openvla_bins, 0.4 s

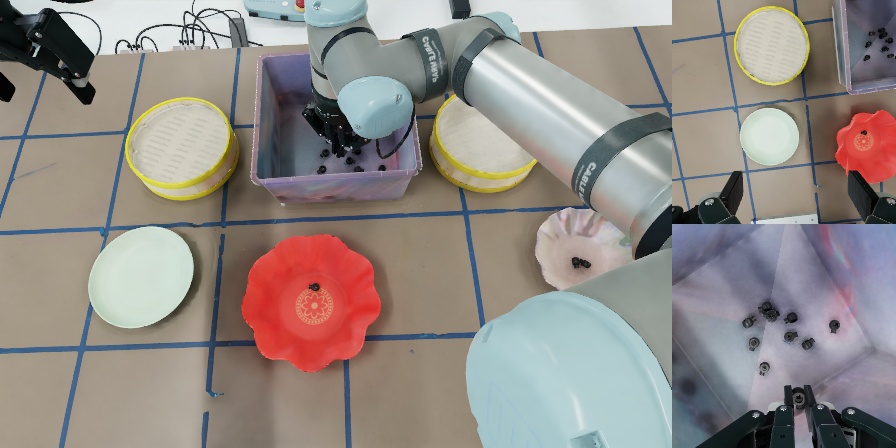R 8 -140 794, 4 40 91, 88 42 -23, 14. L -314 -139 476, 5 41 91, 99 7 -8, 89. Camera 791, -5 -41 -91

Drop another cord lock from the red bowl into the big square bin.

132 130 144 128 128 128 0 128 128 128 128 128 128 255
